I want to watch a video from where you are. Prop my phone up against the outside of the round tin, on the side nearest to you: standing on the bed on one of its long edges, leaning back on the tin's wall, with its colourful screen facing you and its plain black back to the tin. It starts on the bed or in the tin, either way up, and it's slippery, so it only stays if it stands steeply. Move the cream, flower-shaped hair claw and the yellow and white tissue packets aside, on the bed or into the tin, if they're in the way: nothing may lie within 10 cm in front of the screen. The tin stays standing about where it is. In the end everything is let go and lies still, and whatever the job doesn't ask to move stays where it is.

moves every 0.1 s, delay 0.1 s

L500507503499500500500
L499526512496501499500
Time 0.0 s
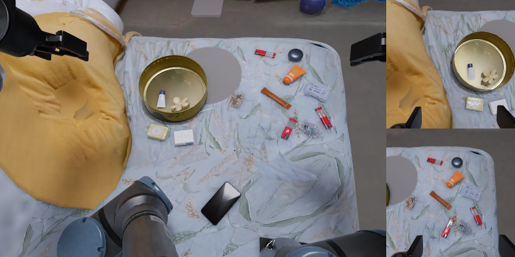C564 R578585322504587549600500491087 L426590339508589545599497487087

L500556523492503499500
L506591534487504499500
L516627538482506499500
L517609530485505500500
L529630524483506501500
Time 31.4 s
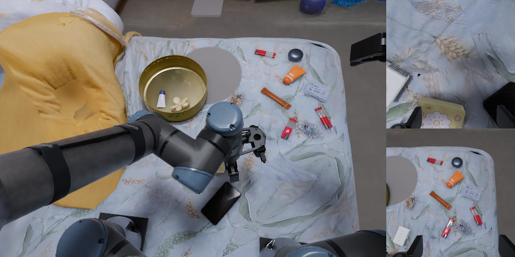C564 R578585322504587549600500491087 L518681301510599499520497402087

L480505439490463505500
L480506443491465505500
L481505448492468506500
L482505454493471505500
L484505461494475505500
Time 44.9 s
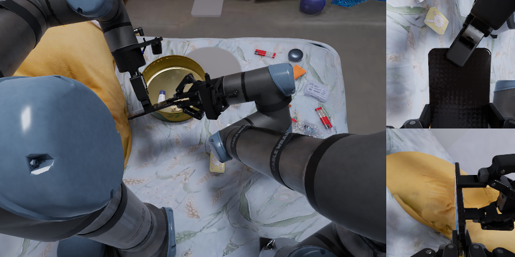C564 R472635337408539509476429566009 L460636330525571434525430433084

hold
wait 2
L498497502502497501500
L491490508508490504500
L480478515516479508500
L467463523526466512500
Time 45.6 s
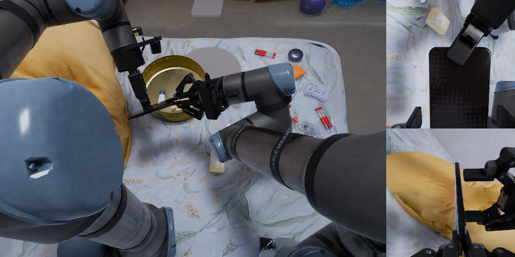C564 R472635337408539509476429566009 L459635331526574438529433432087

L453447529535453515500
L442431530541443517500
L434418528546436518500
L432409521548433517500
L434406512548435515500
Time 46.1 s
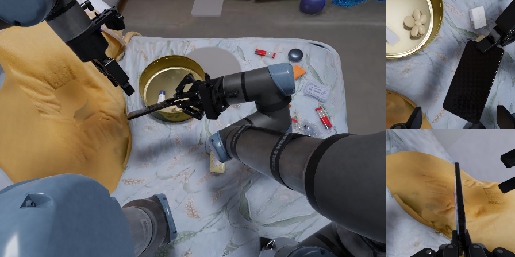C564 R472635337408539509476429566009 L443616339531594489574468441087

L442409504545440513500
L452420497539450510500
L466438495529463507500
L479459495519476505500
L488476497511486503500
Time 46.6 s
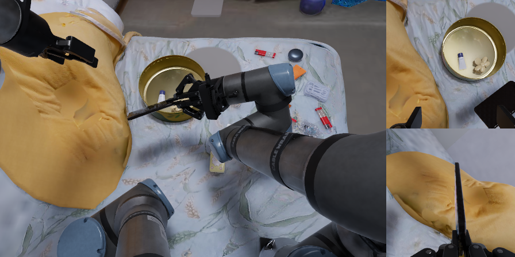C564 R472635337408539509476429566009 L428593340512591539598495481087

L494487498506493501500
L497494499503497501500
L499497500
hold
hold
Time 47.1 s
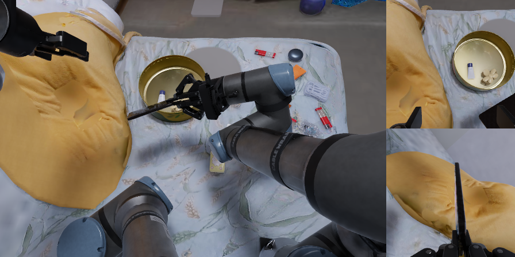C564 R472635337408539509476429566009 L426590339508589544599498487087

hold
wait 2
R501505502497501500491
R503519505489504499491
R506540509476508498491
R509563513462514496491
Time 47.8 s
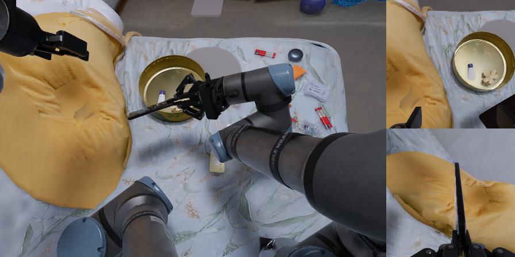C564 R472638337409540509477432570009 L426589339508589545599498487087

R513583514450518495491
R517598513441522494491
R520604510437525494491
R522602506439525494491
R521591502445523494491
